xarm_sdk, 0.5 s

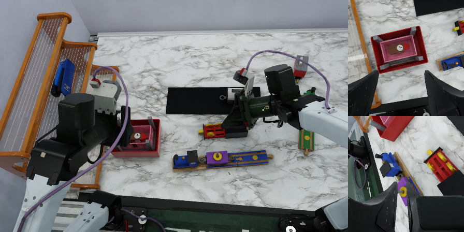R 263 -30 131, 8 90 -42, 69 -35 -63, 15. L 201 259 221, 75 -15 -64, -18 -98 1, 70. Camera -128 5 865, 49 14 -86, 8 -99 -12
right.set_servo_cartesian([262.9, -30.3, 130.8, -123.6, -40.5, 18.5])
right.set_gripper_position(147)
left.set_servo_cartesian([201.4, 259.3, 221.5, 179.4, -50.3, -10.2])
left.set_gripper_position(701)

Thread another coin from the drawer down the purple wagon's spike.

right.set_servo_cartesian([284.1, -18.0, 100.4, -176.9, -41.1, 84.5])
right.set_gripper_position(140)
left.set_servo_cartesian([201.3, 259.3, 221.2, 179.3, -50.2, -10.1])
left.set_gripper_position(702)
